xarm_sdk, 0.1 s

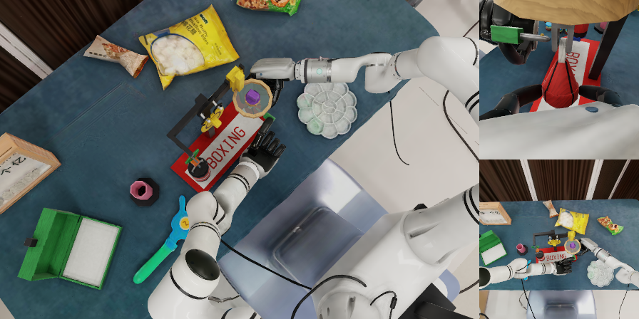R 462 -98 94, -27 83 -48, 94 34 6, 43, tips 0 96 124, -12 134 148, -18 69 92, -34 75 80, -51 77 69. L 399 -92 148, 49 -81 33, 7 -34 -94, 13, tips -3 100 113, 16 116 144, 20 69 88, 37 74 78, 53 77 69. Camera 256 158 1052, 13 -14 -98, -69 -73 1
right.set_servo_cartesian([462.3, -98.3, 93.7, 173.2, -61.1, 116.0])
right.set_gripper_position(348)
right.move_thumb(0.2, 96.2, 123.8)
right.move_index(-12.5, 134.1, 147.8)
right.move_middle(-17.9, 69.4, 92.4)
right.move_ring(-34.3, 74.7, 80.4)
right.move_little(-50.5, 76.9, 69.1)
left.set_servo_cartesian([398.5, -91.8, 148.3, -70.6, -6.1, -150.9])
left.set_gripper_position(106)
left.move_thumb(-2.7, 100.4, 112.8)
left.move_index(16.4, 115.6, 143.6)
left.move_middle(20.5, 68.7, 87.6)
left.move_ring(37.1, 74.0, 77.9)
left.move_little(53.1, 77.5, 69.2)

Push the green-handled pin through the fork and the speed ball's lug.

right.set_servo_cartesian([463.8, -96.7, 99.3, 172.7, -61.3, 116.4])
right.set_gripper_position(0)
right.move_thumb(0.2, 95.9, 124.2)
right.move_index(-12.5, 133.7, 147.8)
left.set_servo_cartesian([399.3, -91.8, 148.6, -70.5, -6.2, -150.8])
left.set_gripper_position(0)
left.move_thumb(-2.6, 100.2, 113.1)
